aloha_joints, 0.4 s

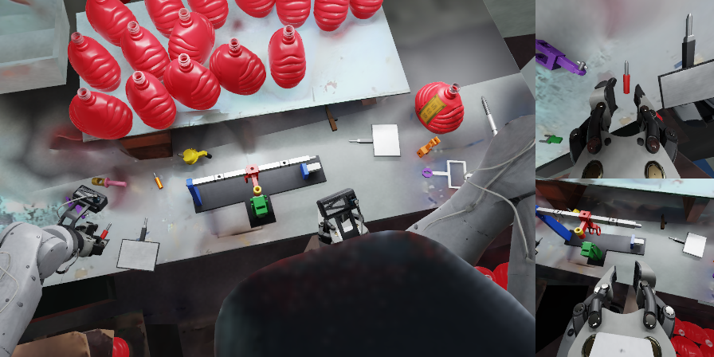R joints 17 -64 -66 -133 76 37 -80, 351 -147 156, 83 14 -54, 15 -99 -3, 30. L joints 37 -36 -19 -69 30 -23 -43, 450 380 16, 22 -17 -96, -63 -77 -1, 28. Camera 163 35 1042, 31 -8 -95, -26 -97 0
[0.647, -0.627, -0.323, -1.205, 0.522, -0.394, -0.746, 0.23, 0.290, -1.111, -1.160, -2.327, 1.320, 0.646, -1.402, 0.25]

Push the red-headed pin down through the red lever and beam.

[0.649, -0.632, -0.322, -1.195, 0.521, -0.401, -0.745, 0.00, 0.290, -1.111, -1.160, -2.327, 1.320, 0.646, -1.402, 0.26]
